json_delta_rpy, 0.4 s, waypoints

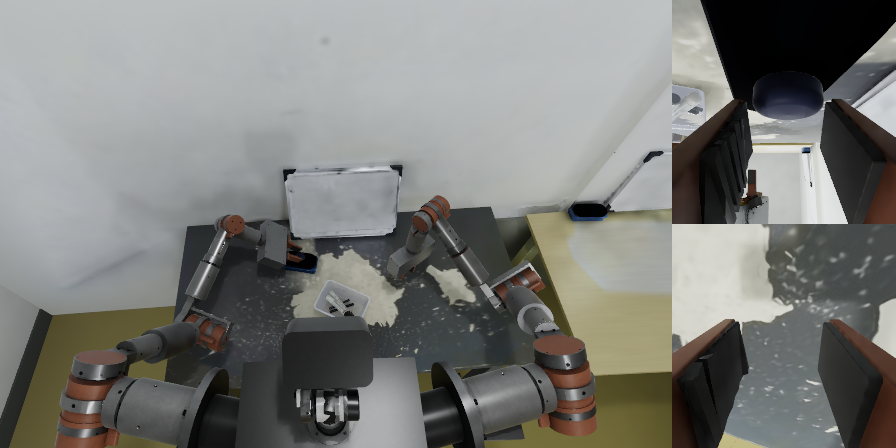R 440 -249 130, -1 0 -100, 57 -82 -1, 35. L 542 109 82, 0 -73 -68, 100 0 0, 33. Camera -132 -4 1270, 56 -2 -83, -3 -100 0

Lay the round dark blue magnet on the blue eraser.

{"right": {"position": {"x": 0.1, "y": 0.0, "z": 0.1}, "rotation": {"roll": 0.1, "pitch": 0.0, "yaw": 0.1}}, "left": {"position": {"x": 0.0, "y": -1.0, "z": -1.2}, "rotation": {"roll": -0.4, "pitch": 0.5, "yaw": 0.2}, "grip": 0.36}}
